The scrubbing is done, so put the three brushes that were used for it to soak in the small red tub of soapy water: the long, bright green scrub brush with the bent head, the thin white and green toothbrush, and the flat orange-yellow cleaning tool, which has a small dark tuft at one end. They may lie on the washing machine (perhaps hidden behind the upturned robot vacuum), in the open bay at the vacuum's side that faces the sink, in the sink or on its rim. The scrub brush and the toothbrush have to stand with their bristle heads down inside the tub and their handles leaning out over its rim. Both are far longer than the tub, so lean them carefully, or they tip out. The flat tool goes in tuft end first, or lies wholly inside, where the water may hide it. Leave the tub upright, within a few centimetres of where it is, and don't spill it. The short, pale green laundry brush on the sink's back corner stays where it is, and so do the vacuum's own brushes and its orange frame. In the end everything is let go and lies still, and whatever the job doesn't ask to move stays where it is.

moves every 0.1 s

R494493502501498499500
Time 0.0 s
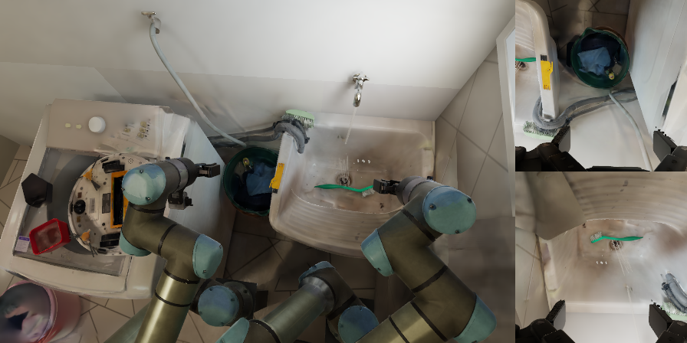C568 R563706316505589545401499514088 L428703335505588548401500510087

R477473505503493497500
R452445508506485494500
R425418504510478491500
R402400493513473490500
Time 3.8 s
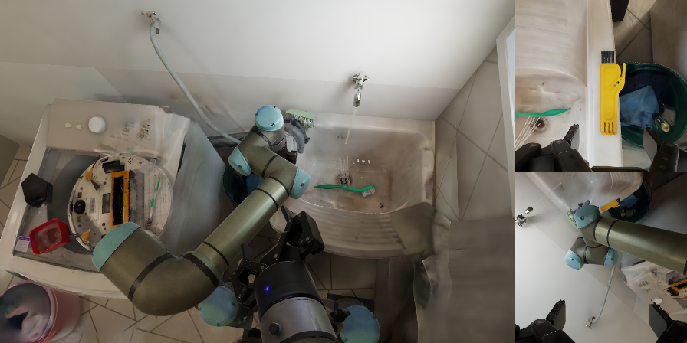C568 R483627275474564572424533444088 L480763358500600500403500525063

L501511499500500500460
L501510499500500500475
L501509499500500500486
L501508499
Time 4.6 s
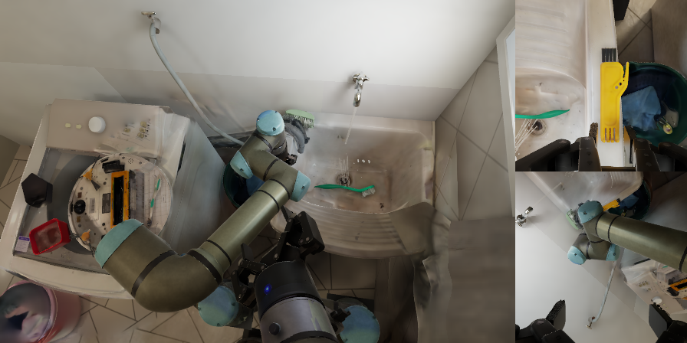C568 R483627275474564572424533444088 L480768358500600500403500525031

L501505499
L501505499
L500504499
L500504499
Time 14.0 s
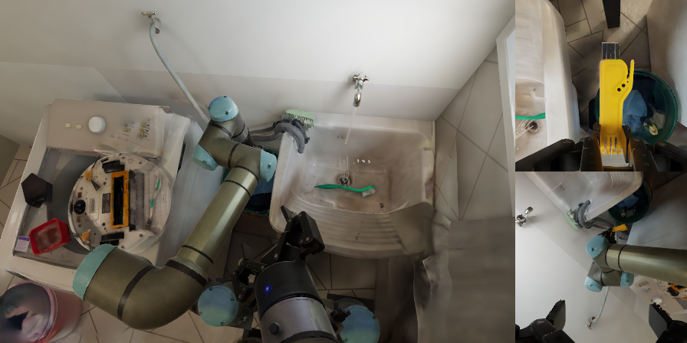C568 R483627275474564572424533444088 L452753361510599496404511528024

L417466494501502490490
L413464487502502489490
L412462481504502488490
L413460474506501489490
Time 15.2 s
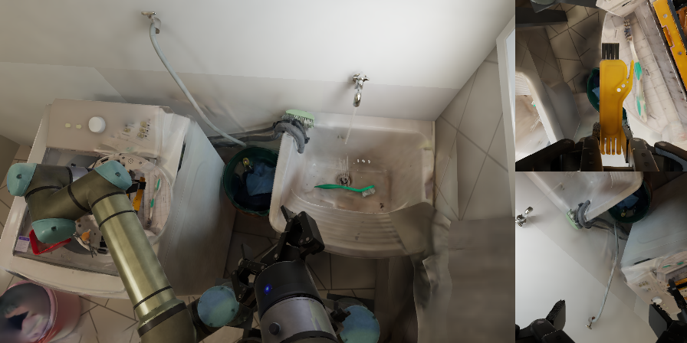C568 R483627275474564572424533444088 L375712324540588526412529539024

L473473462511500500490
L479478469510499501490
L485483477507499501490
L491490486504499500490
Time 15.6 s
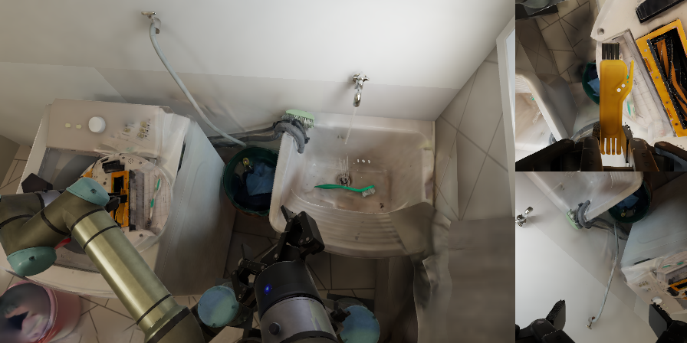C568 R483627275474564572424533444088 L368704313539585536412524541024

L497496494
hold
hold
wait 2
L494500502501501500490
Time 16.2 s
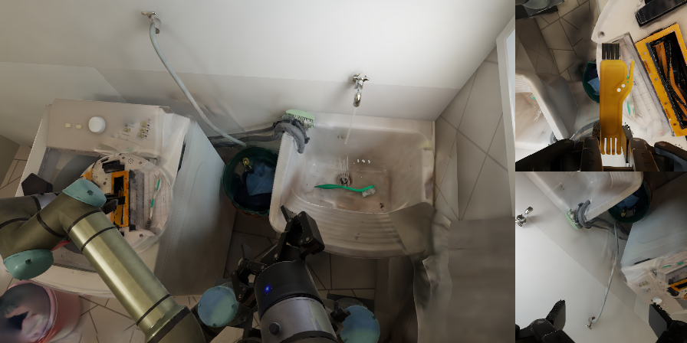C568 R483627275474564572424533444088 L367704312540584536412524541024

L477500506502501501490
L450501510503502503490
L424505511505503504490
L402511508506504505490
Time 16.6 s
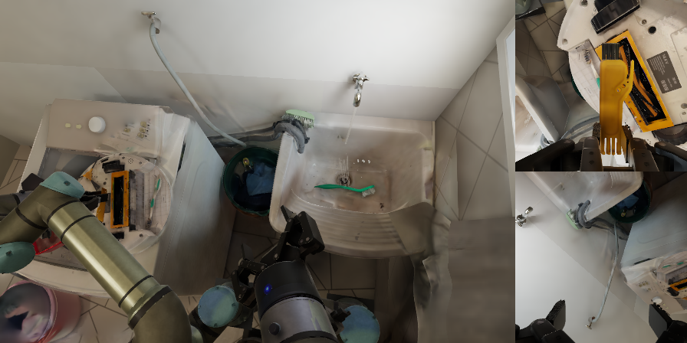C568 R483627275474564572424533444088 L353704315538584538412520544024

L387520501507505505490
L379528491507505506490
L379537479507505506490
L386541470506504506490
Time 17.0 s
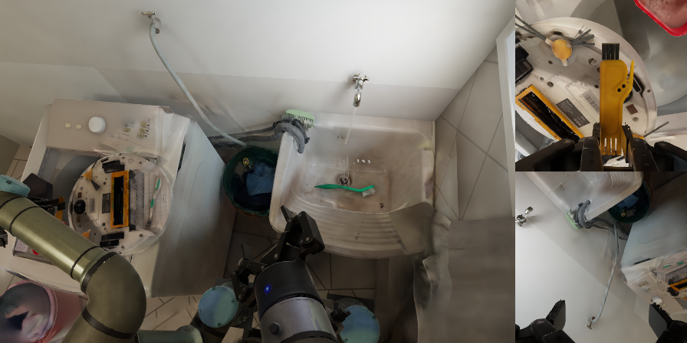C568 R483627275474564572424533444088 L311712313534583544414509550024

L402542466505503505490
L425536468504503505490
L454526477503502503490
L479512489
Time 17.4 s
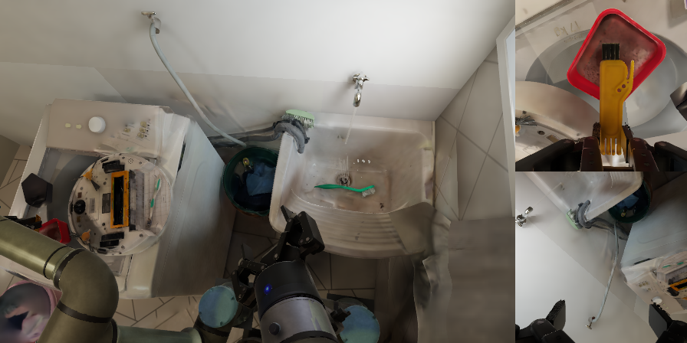C568 R483627275474564572424533444088 L281726301531582547416501554024

L494504497
hold
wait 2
L499507498500499500490
L498512497
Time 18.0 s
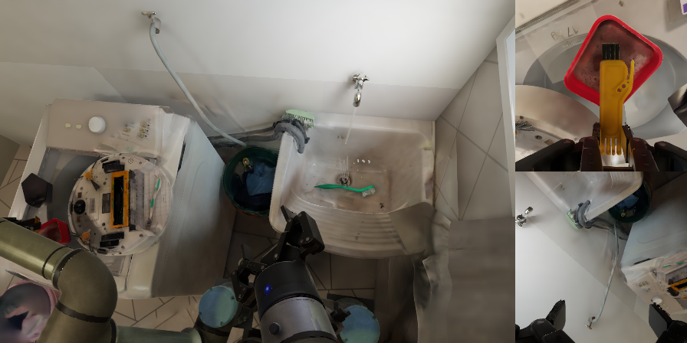C568 R483627275474564572424533444088 L280728301531582548416501554024

L497516496500498499490
L497514496501498499490
L498516497
L500516499
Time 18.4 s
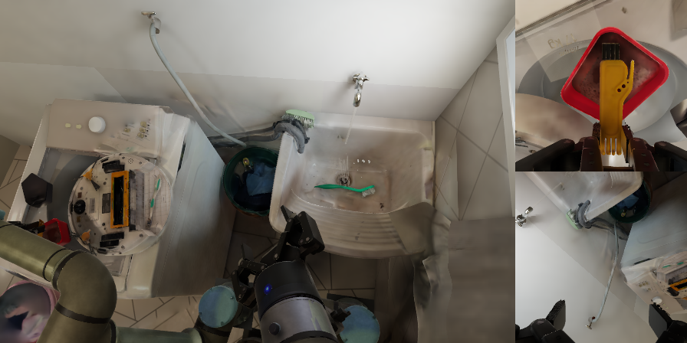C568 R483627275474564572424533444088 L279733299531582549415501552024

L500514500
L500512500
L500511500
L500509500
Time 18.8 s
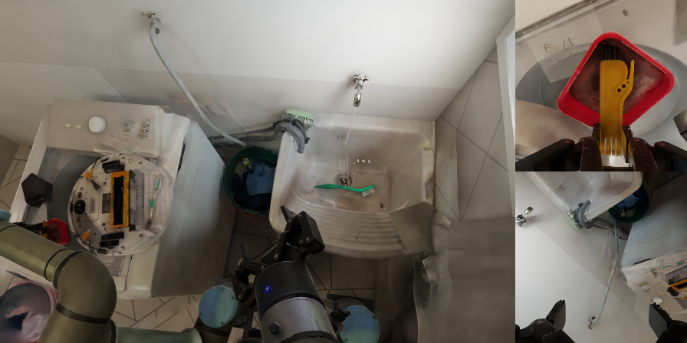C568 R483627275474564572424533444088 L279737299531582549415501552024

L500509500
L500508500
L500508500
L500507500
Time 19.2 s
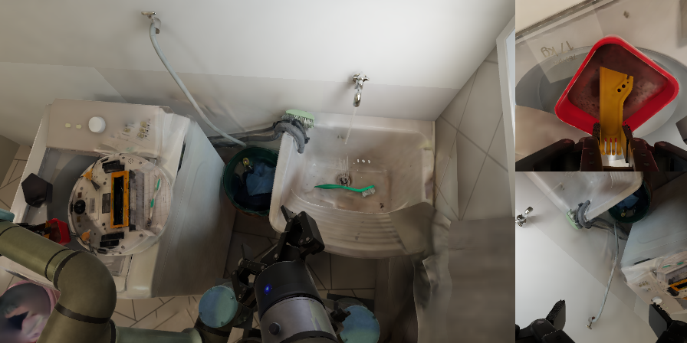C568 R483627275474564572424533444088 L279740299531582549415501552024

L500507500
L500507500
L500506500
L500505500
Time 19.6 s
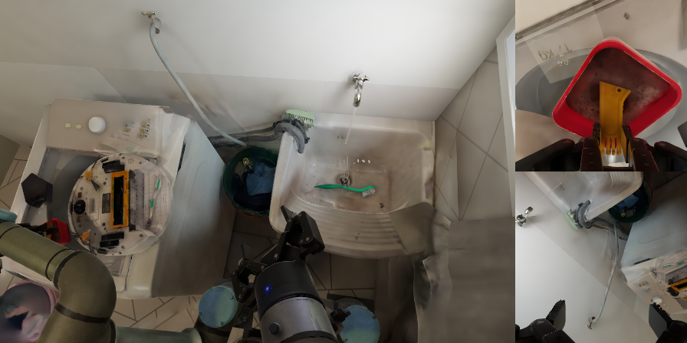C568 R483627275474564572424533444088 L279741299531582549415501552024

L500504500
L500504500
L500504500
L500504500
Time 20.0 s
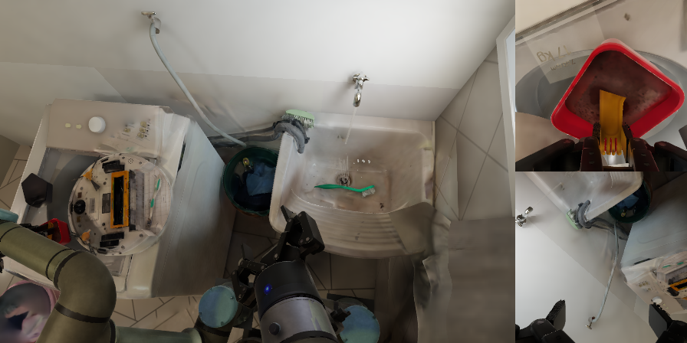C568 R483627275474564572424533444088 L279743299531582549415501552024

L500504500
L500504500
L500504500
L500503500
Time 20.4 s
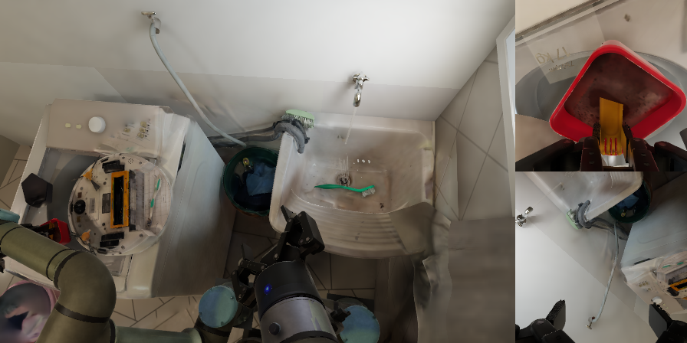C568 R483627275474564572424533444088 L279744299531582549415501552024

L500503500
L500503500
L500504500
L500504500
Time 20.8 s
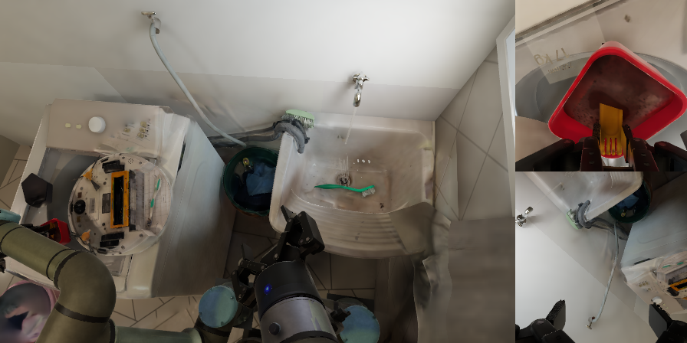C568 R483627275474564572424533444088 L279745299531582549415501552024

L501503499
L500502500
hold
hold
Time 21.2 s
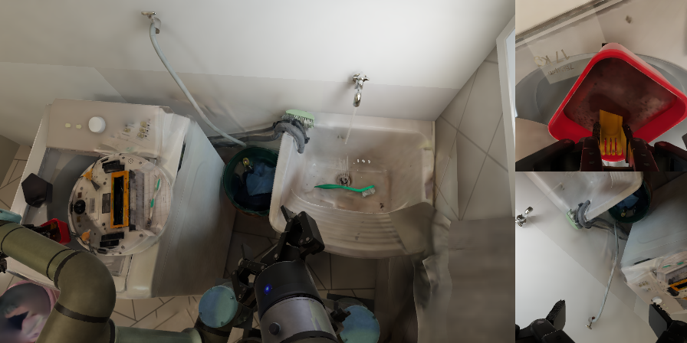C568 R483627275474564572424533444088 L279745299531582549415501552024

hold
L500500500500499500514
L500500500500499500506
L501500500500499500506
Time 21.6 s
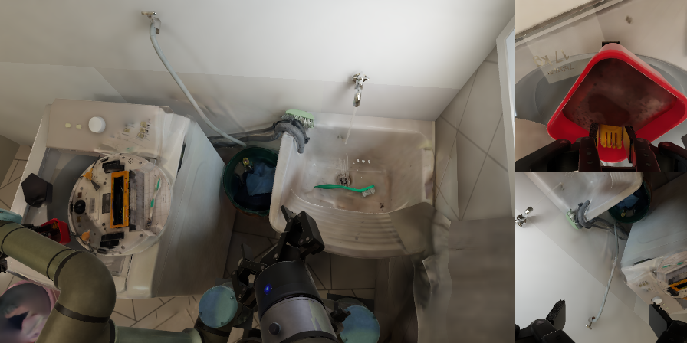C568 R483627275474564572424533444088 L279746299530582549414501551031

hold
hold
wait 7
L498495497
L496490494
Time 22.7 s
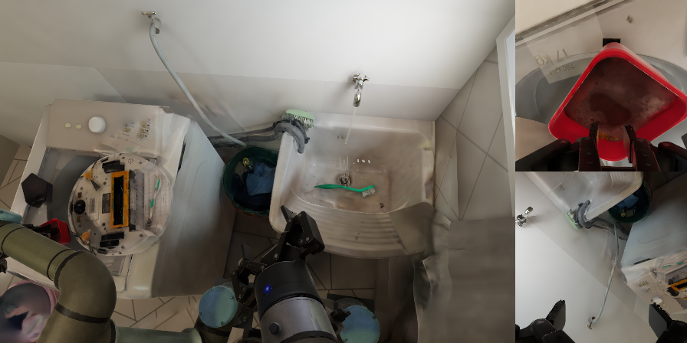C568 R483627275474564572424533444088 L279745299530582549414501551030

L496491494
L496492494
L496492494
L495488492
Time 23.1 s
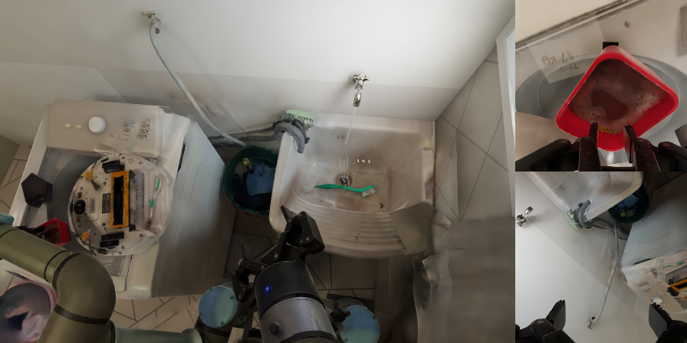C568 R483627275474564572424533444088 L278740297530582549414501551030

L496488495
L498486497
L499485499
L499489499
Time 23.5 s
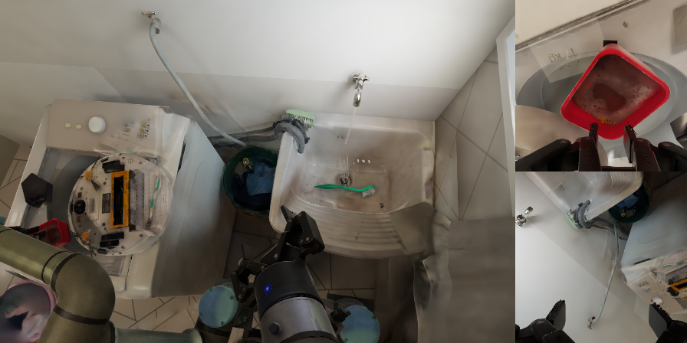C568 R483627275474564572424533444088 L277736296530582549414501551030

L499488499
L499487499
L499484499
L499487500
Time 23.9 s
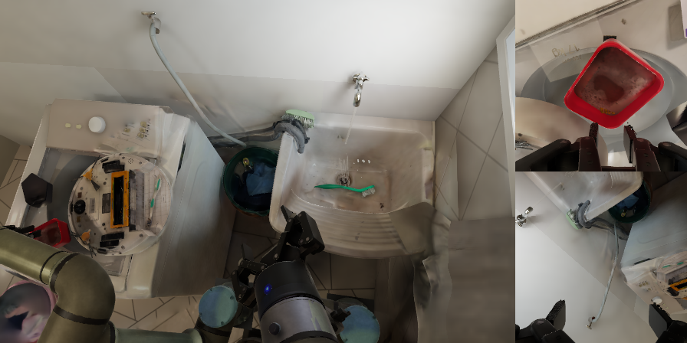C568 R483627275474564572424533444088 L277730296530582549414501551030

L500488500
L500487500
L500484500
L499487500
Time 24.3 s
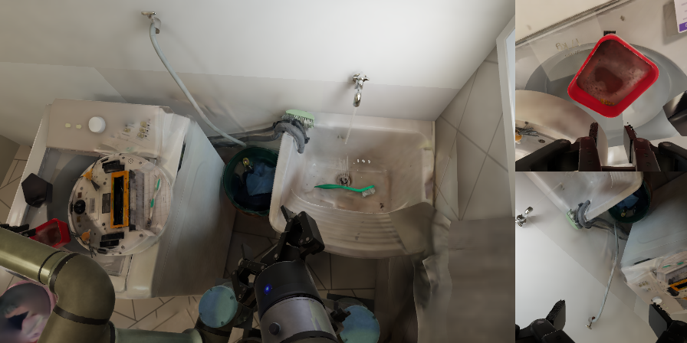C568 R483627275474564572424533444088 L277725296530582549414501551030

L499489500
L499488500
L499485500
L500489500
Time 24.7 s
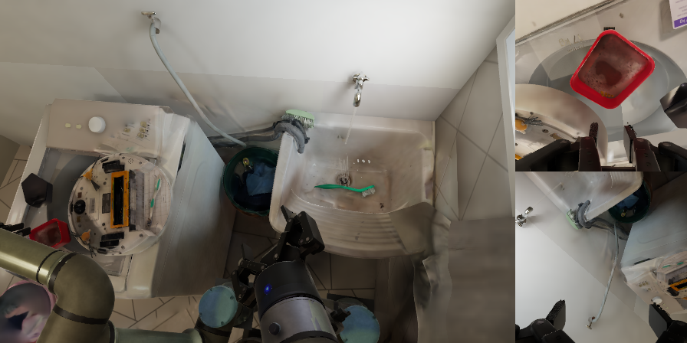C568 R483627275474564572424533444088 L277720296530582549414501551030

L500495500
hold
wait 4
L502500502
L510498508497500500500
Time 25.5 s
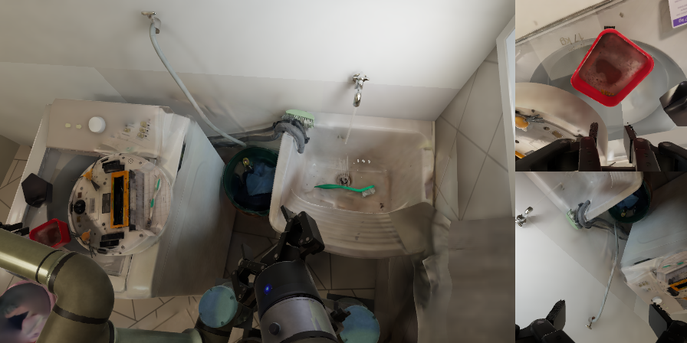C568 R483627275474564572424533444088 L278719296530582549414501551030

L523496516494500499500
L537492524491499499500
L549491529489498499500
L560491532487496500500
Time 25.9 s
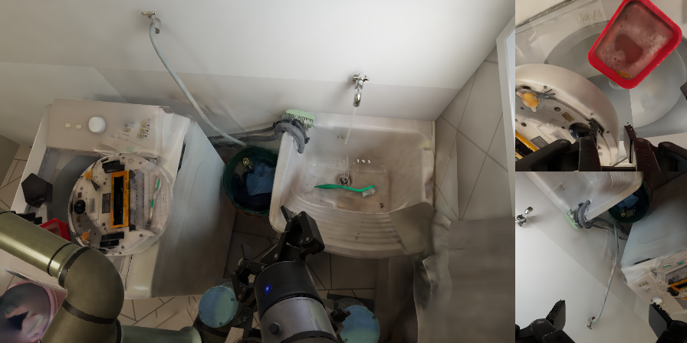C568 R483627275474564572424533444088 L291717305531586540413508549030

L569492531486495501500
L576493528485494502500
L580495524485494503500
L581498518485493505500
